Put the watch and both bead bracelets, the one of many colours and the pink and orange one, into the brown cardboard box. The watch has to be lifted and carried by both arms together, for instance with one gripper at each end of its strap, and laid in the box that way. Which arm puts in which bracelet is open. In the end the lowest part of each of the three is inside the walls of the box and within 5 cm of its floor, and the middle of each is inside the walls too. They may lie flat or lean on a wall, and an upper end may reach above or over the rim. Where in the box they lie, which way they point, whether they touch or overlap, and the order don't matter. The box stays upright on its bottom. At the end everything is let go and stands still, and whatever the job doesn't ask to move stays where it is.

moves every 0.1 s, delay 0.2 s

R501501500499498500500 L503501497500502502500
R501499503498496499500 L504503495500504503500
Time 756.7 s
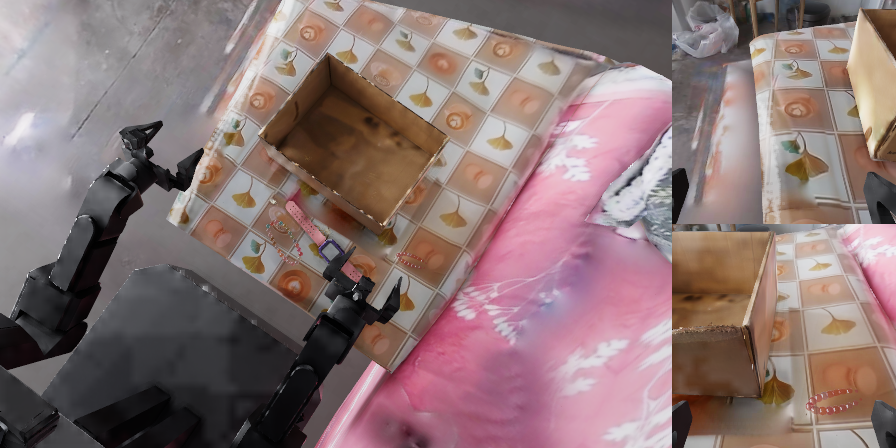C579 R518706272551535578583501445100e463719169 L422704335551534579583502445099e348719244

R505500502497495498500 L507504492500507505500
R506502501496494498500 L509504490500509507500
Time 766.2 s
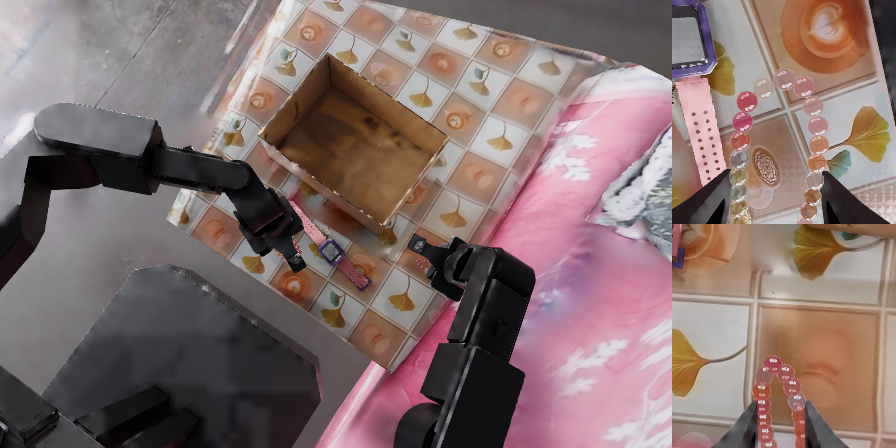C579 R546720272473595514548501588024e536643207 L470719286509599488418500442049e396655317

R507493496 L499495507
R507492497502502500490 L499495507
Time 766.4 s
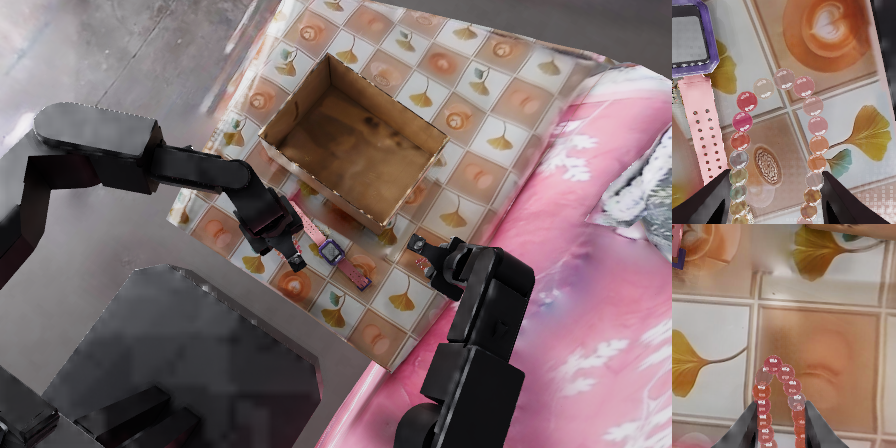C579 R546720272473595514548501588024e536642206 L470719286509599488418500442049e396655317

R506495497 L500495506
R502497499501500500504e501494499 L500496503
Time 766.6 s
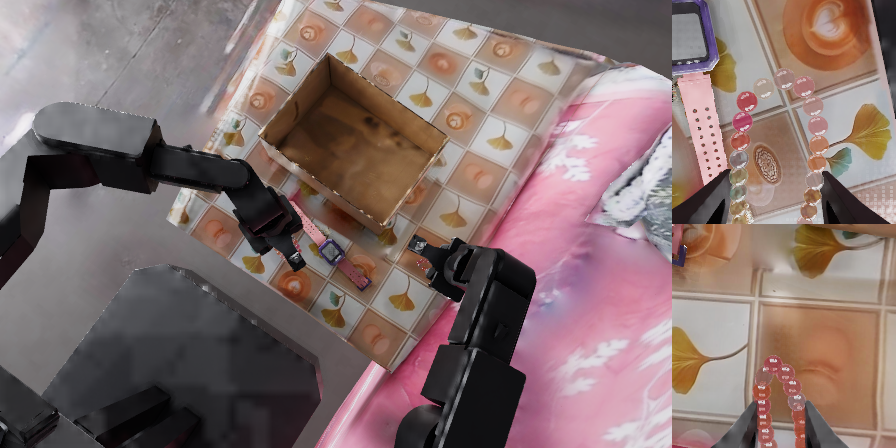C579 R547720271473595514549501587024e536642205 L470719287509599488419500442049e396654318

Re500494501
R501498499
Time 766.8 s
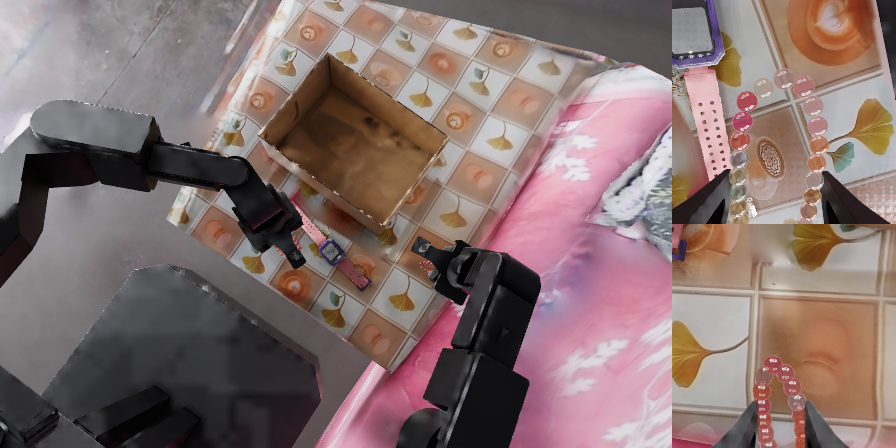C579 R547719270473595515550500587024e536642205 L470718288509599489419501441049e396654318

R502498499
hold
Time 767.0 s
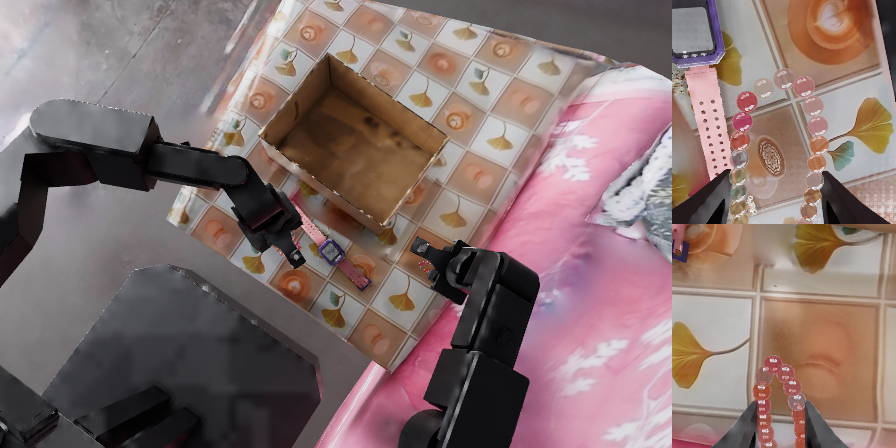C579 R547719271473595515549500587024e537641205 L470718288509599489419501442049e396653318

hold
R500500500500500500490
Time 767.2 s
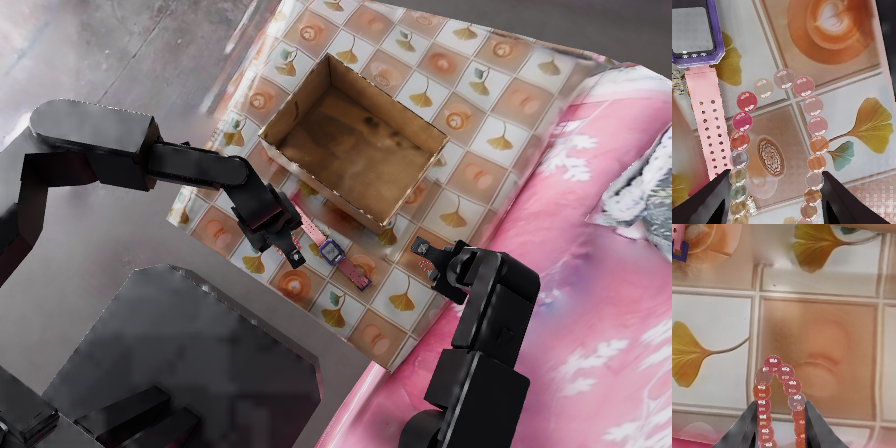C579 R547719270473595515549500587024e537641205 L470718288509599489419501442049e396653318

hold
R499501501500500500504
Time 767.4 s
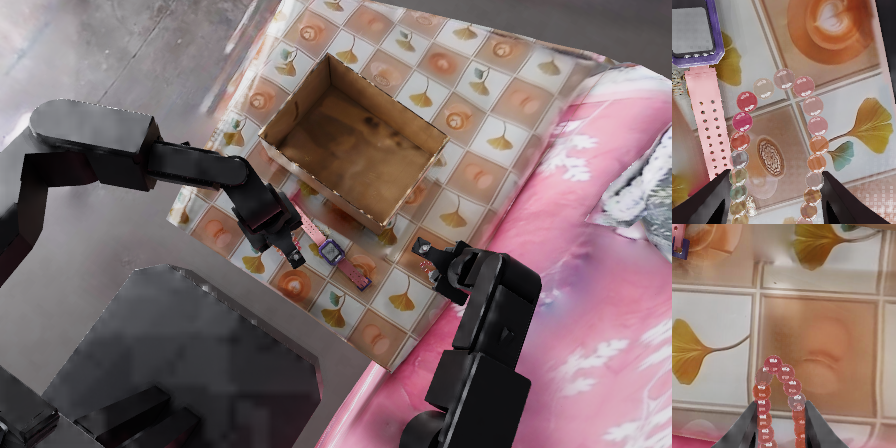C579 R547719270473595515549500587024e537641205 L470718288509599489419501442049e396653318

R500500501
hold
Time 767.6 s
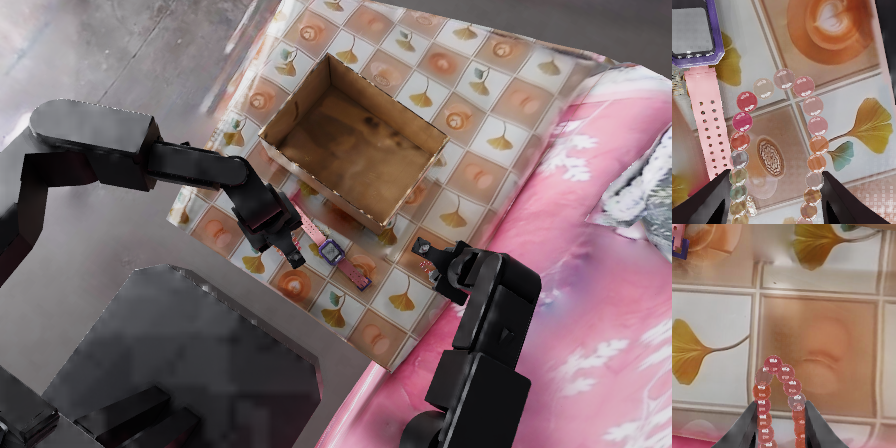C579 R547719270473595515549500587024e537641205 L470718288509599489419501442049e396653318

hold
hold
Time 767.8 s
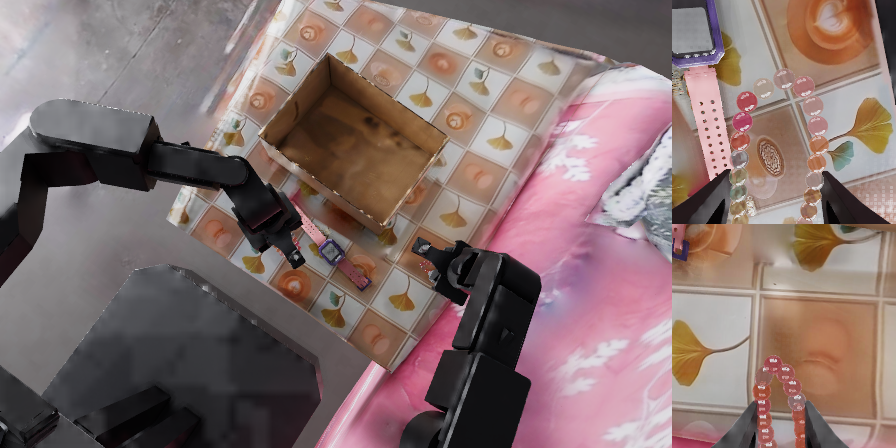C579 R547719270473595515549500587024e537641205 L470718288509599489419501442049e395653318

hold
R499497501 L501497501
R499493503500501500490 L501493502
R496481509501503500490 L503484507502500499490
R496472513502504499504 L505477510503500498490e501475506
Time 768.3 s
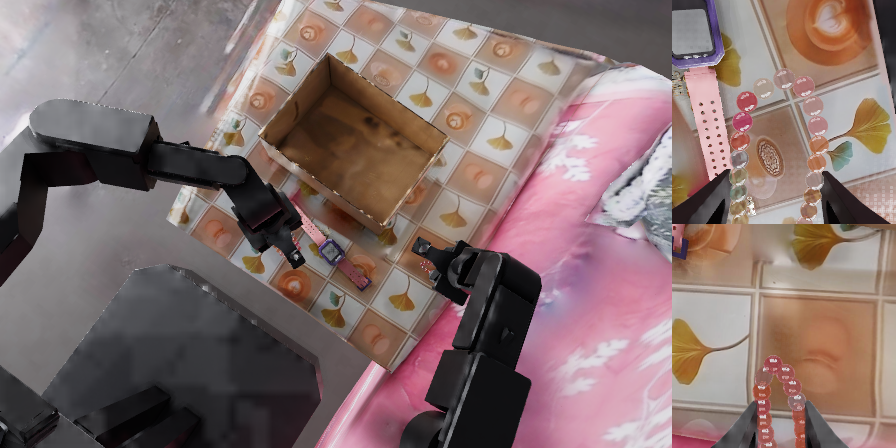C579 R547718270474595515549500587024e537640205 L470717288509599488419500442049e396652318

R495465526505508498500e501481501 L509469518504500496490e501467507
R492463532506511498500e500476505 L511465527506501495490
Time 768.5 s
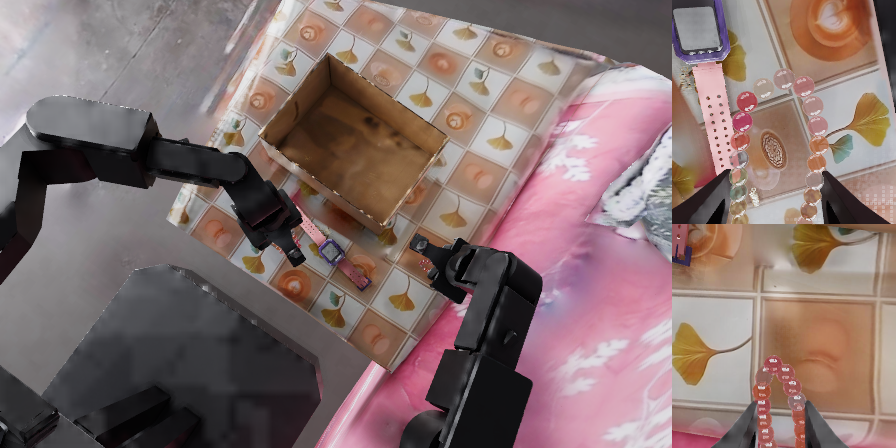C579 R546716272475596514551501586024e537640205 L470714289509599489419501442049e396650319

R495475528502509494500 L513473531506500494490
R490486528503510496500 L514481532505499494490
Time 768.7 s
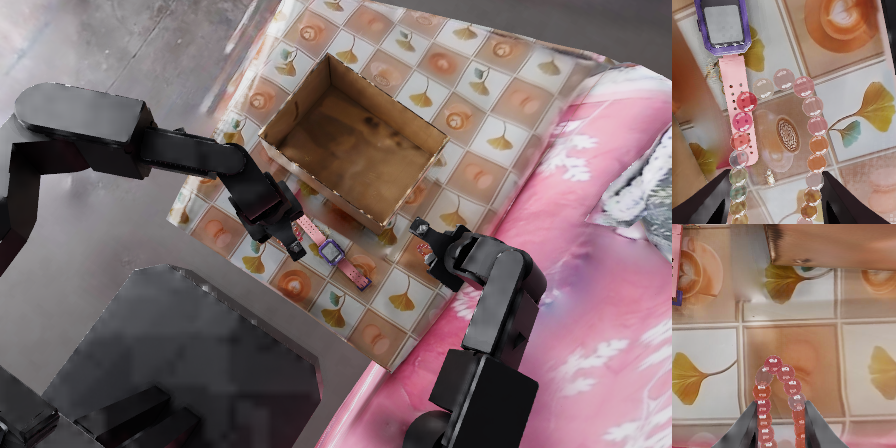C579 R544705280478595522560495580024e537635205 L472706294513599494418507444049e396642320

R486493526502508497500 L514486532505498495490
R480496529502506498490 L516487535506498494490
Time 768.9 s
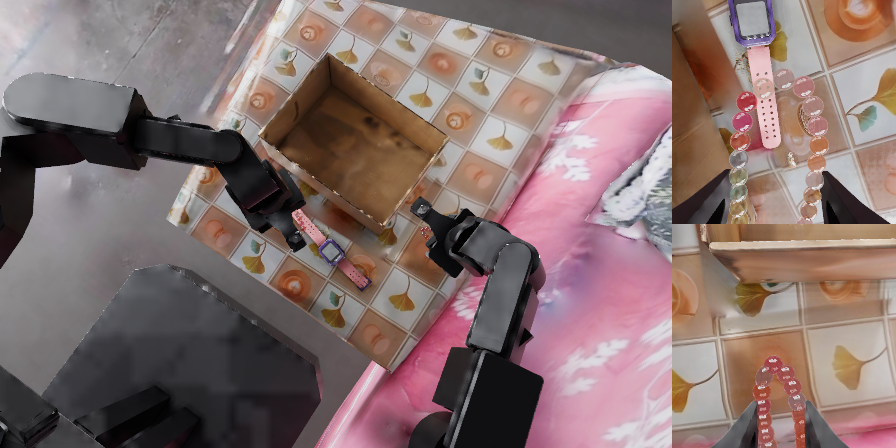C579 R545701285482595526566491575024e537632206 L474703297516599496417511445049e396639321

R478498535503508498490 L518489537507499493490
R475498535504506499504 L516491533505498494490
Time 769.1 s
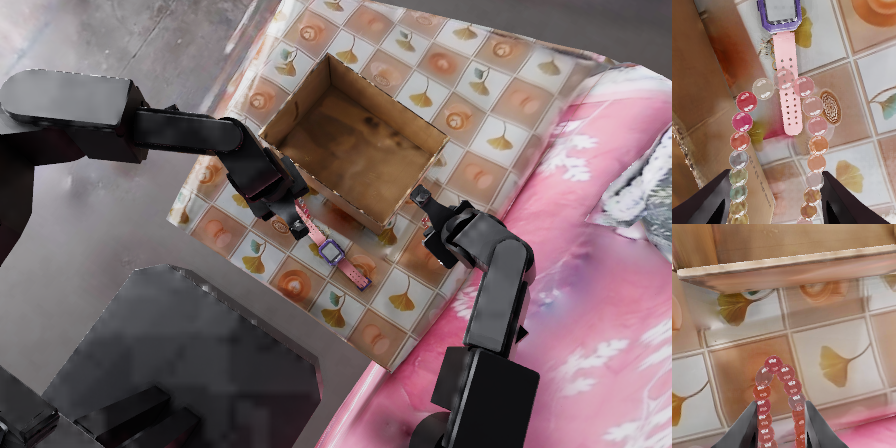C579 R545700289487595529571489569024e537632207 L476701303519598499418516446049e396638321

R475498534504506499500 L517492531505498495490
R478497536504508498500 L519492534506499494490
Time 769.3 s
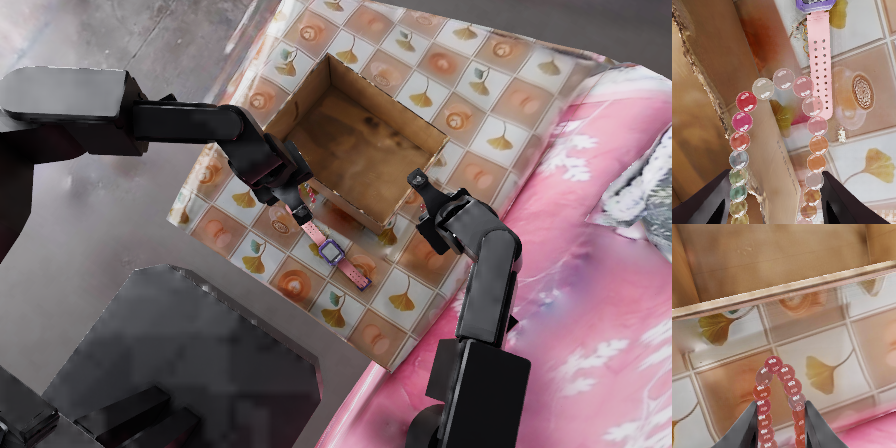C579 R542699297493594533577485562024e536632210 L479699312524597505419523446049e395636321

R477497534504506499500 L520492529505500494490
R473497536504506500500 L522492526505500494490
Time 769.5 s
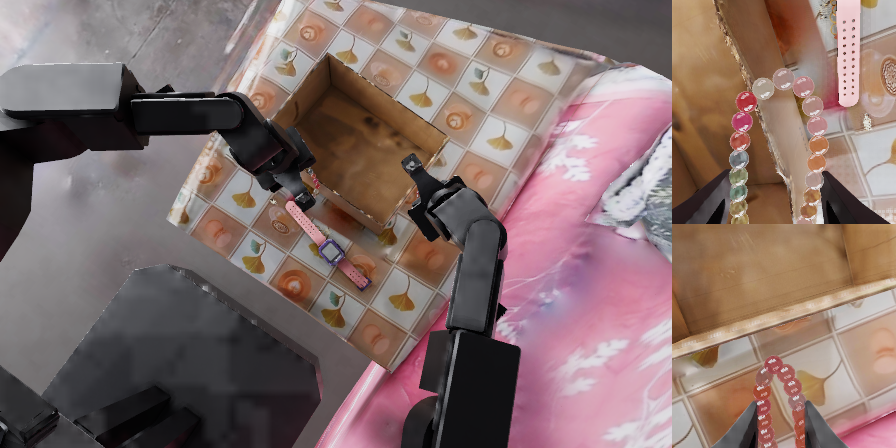C579 R542698302499594535582480554024e535633213 L481698319528596509420529447049e396635321

R475499537504509499500 L523493528506500493490
R475501534504507500500e488515522 L521494526505500494490
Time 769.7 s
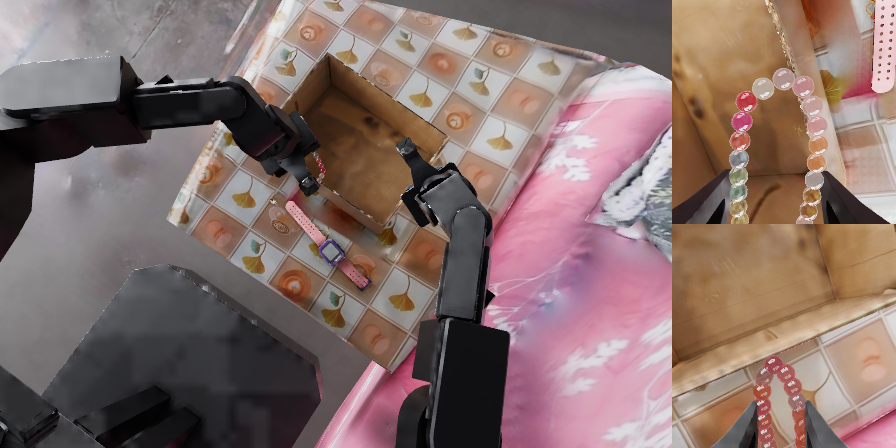C579 R539697309503593537584477549024e533633217 L484697325532594513421534449049e397634321

R473506535504506500500e486518525 L519500526505500495490
R477510537504510499500 L520506528506500494490
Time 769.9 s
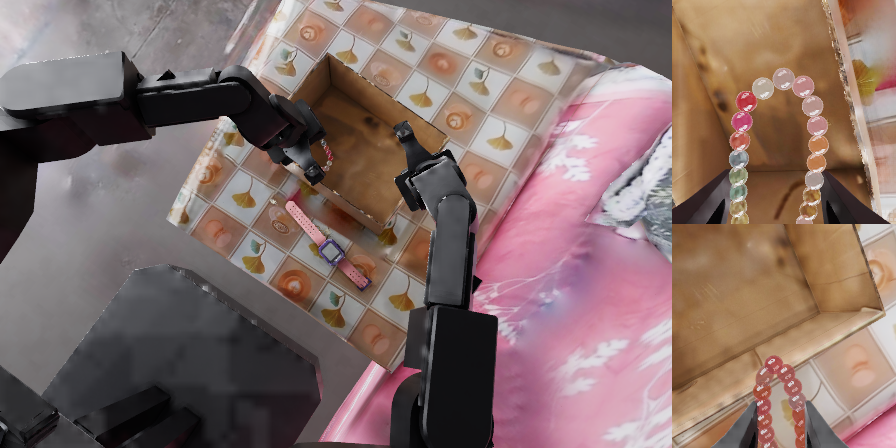C579 R538696314507592539587475543024e532634220 L487696330536592515422538450049e398634320

R480511533503509499500 L518509523504500495490
R482518530503507499490 L513519518504500498490
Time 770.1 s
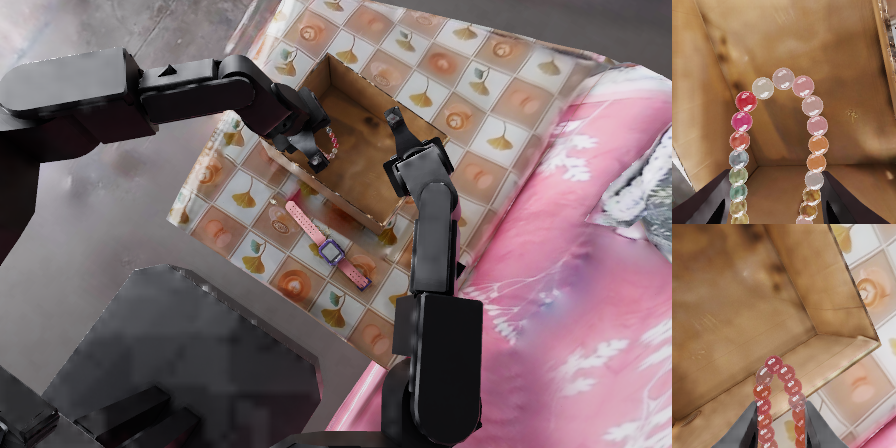C579 R533697322512590542590472534024e528637225 L491696337542589519424546453049e400633319

R488526527503509499504 L513526516504500498490
R489531522501508500500 L512530511502500498490
